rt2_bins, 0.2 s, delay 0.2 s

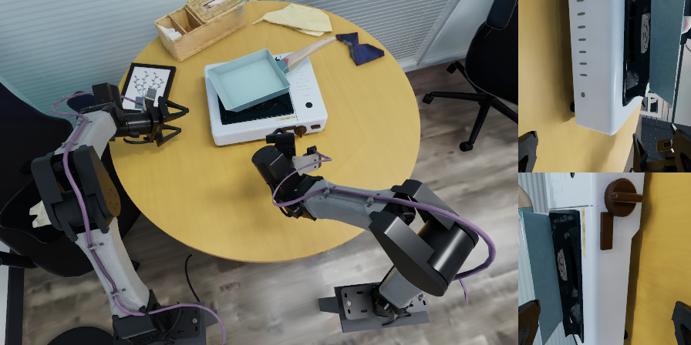R 395 -68 110, 86 -9 -50, -50 -5 -86, 89. L 510 200 106, 28 -86 -43, 5 -44 90, 89. Camera 20 17 813, 40 -3 -92, -10 -99 -1

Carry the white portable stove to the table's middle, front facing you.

1 128 128 128 128 128 128 0 128 128 128 128 128 128 1
